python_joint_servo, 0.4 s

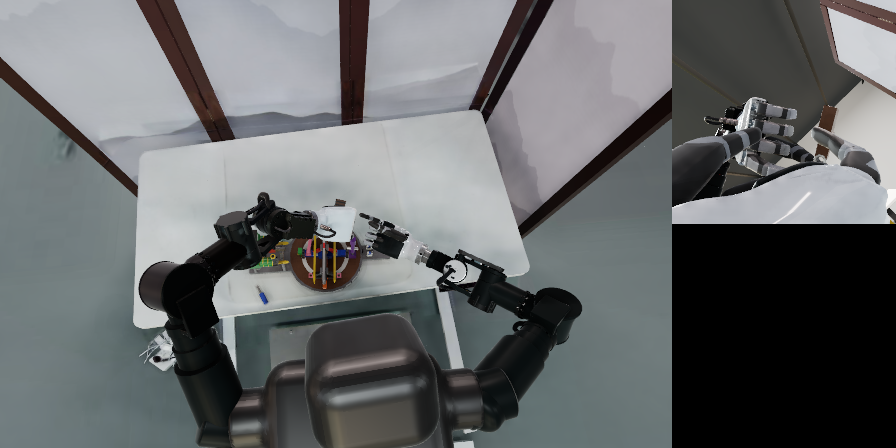R joints 45 -41 17 92 41 18 1, 414 -76 287, 27 63 73, 71 38 -59, 39, tips -32 126 186, -37 179 193, -34 130 137, -57 133 135, -75 133 133. L joints -126 18 37 -83 98 13 -30, 400 9 272, 24 18 -95, -31 -92 -25, 28, tips 48 127 182, 54 171 190, 48 129 136, 70 130 131, 89 132 128. Camera 40 19 1244, 36 -2 -93, -8 -100 -2
right.servo_j([0.788, -0.711, 0.292, 1.610, 0.715, 0.307, 0.014])
right.gripper.move(0.039)
right.move_thumb(-0.032, 0.126, 0.186)
right.move_index(-0.037, 0.179, 0.193)
right.move_middle(-0.034, 0.130, 0.137)
right.move_ring(-0.057, 0.133, 0.135)
right.move_little(-0.075, 0.133, 0.133)
left.servo_j([-2.197, 0.317, 0.643, -1.451, 1.702, 0.222, -0.530])
left.gripper.move(0.028)
left.move_thumb(0.048, 0.127, 0.182)
left.move_index(0.054, 0.171, 0.190)
left.move_middle(0.048, 0.129, 0.136)
left.move_ring(0.070, 0.130, 0.131)
left.move_little(0.089, 0.132, 0.128)

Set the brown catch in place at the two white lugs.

right.servo_j([0.832, -0.683, 0.283, 1.538, 0.476, 0.331, 0.107])
right.gripper.move(0.037)
right.move_thumb(-0.032, 0.126, 0.185)
left.servo_j([-2.215, 0.323, 0.652, -1.483, 1.738, 0.237, -0.534])
left.gripper.move(0.000)
left.move_ring(0.069, 0.130, 0.131)
